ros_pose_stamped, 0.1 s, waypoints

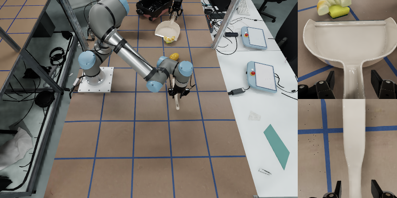R 613 -574 82, 0 0 -100, 100 -2 0, 49. L 657 305 78, -25 -59 -77, -92 40 0, 59. Camera 420 -1092 1007, 0 48 -88, 100 0 -1
right_pose: {position: {x: 0.6128, y: -0.5740, z: 0.0820}, orientation: {x: 0.713, y: 0.701, z: 0.001, w: 0.002}}
right_gripper: {position: 0.0489}
left_pose: {position: {x: 0.6568, y: 0.3050, z: 0.0781}, orientation: {x: 0.515, y: -0.786, z: 0.188, w: 0.285}}
left_gripper: {position: 0.0589}

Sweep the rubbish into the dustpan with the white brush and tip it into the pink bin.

right_pose: {position: {x: 0.6118, y: -0.5750, z: 0.0722}, orientation: {x: 0.712, y: 0.702, z: 0.000, w: 0.001}}
right_gripper: {position: 0.0493}
left_pose: {position: {x: 0.6568, y: 0.3040, z: 0.0721}, orientation: {x: 0.519, y: -0.783, z: 0.186, w: 0.286}}
left_gripper: {position: 0.0591}
